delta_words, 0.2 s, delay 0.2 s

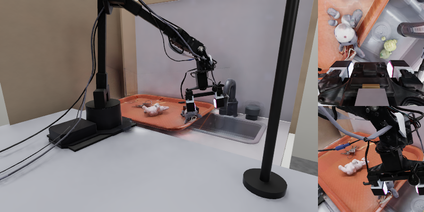R 140 183 609, 15 99 -8, 99 -15 -2, 56. Camera 257, 0 29 96, 100 1 0

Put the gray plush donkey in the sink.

R left 25 up 5 away 26 tipaway 2 ccw 3 tipright 2 open 1
